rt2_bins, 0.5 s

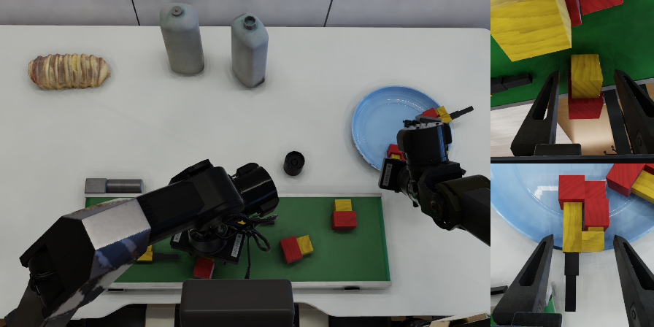R 299 -301 45, 50 -8 -86, -17 -99 0, 52. L 138 47 61, -17 3 -98, -24 -97 1, 49. Camera 1 2 865, 35 -2 -94, 0 -100 2

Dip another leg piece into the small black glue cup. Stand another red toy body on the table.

0 128 128 129 128 127 126 255 127 128 128 128 129 129 255
